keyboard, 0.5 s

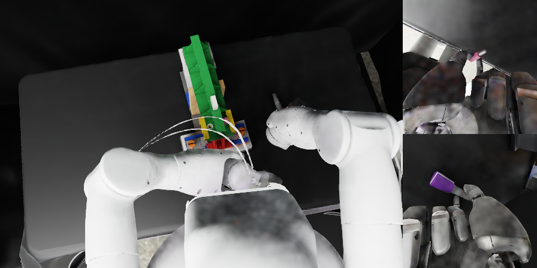R 277 1088 325, -16 98 7, -90 -12 -41, 27, tips -44 -78 196, -40 -112 195, -23 -78 94, -2 -80 88, 17 -86 79. L 174 1045 44, 1 100 0, 100 -1 -10, 14, tips -48 85 187, -48 108 189, -27 82 91, -7 83 86, 12 89 76. Camera 1101, 0 97 23, 100 0 0

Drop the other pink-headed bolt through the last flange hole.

R> z3 L> a1 r25 x10
